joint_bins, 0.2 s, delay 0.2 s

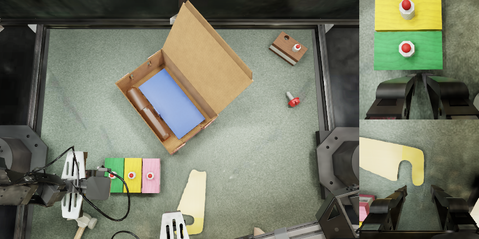R joints 21 37 -15 -2 67 18, -182 11 36, -1 4 -100, -99 -11 0, 43. L joints -17 -13 64 22 20 -35, -46 219 25, 0 -37 -93, -100 1 0, 7. Camera -1 2 712, 18 1 -98, 1 -100 0

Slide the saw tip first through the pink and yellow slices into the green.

128 129 129 128 125 127 184 128 128 128 128 128 128 28
